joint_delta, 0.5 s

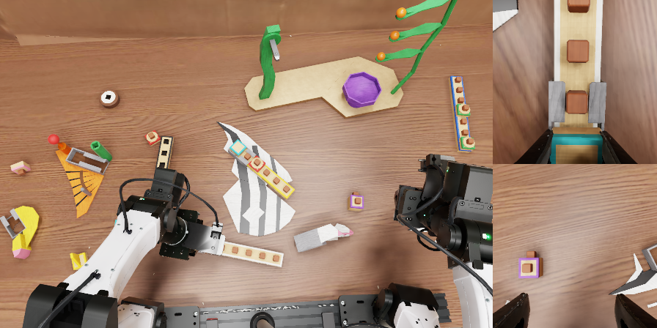R joints -11 49 45 -58 -3 -1, 212 -295 175, 48 -9 -87, -18 -98 0, 57. L joints -13 80 34 -44 17 90, 172 156 39, -8 -29 -95, -97 25 1, 31. Camera 44 46 888, 34 -2 -94, -6 -100 0

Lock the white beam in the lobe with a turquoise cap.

R500500500500500500501 L500514493514498500527
